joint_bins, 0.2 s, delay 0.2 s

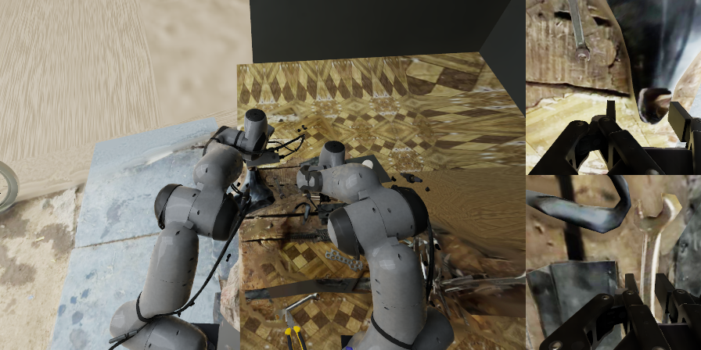R joints 28 34 -17 -113 15 143 89, 593 -188 23, -2 -1 -100, 100 2 -2, 26. L joints -20 45 4 -82 -1 132 -29, 723 94 87, 11 1 -99, -20 98 -1, 59. Camera -86 19 1214, 55 4 -83, 4 -100 -2

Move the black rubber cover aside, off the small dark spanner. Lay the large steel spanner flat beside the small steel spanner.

128 128 128 128 128 128 128 76 128 128 128 129 128 127 127 97
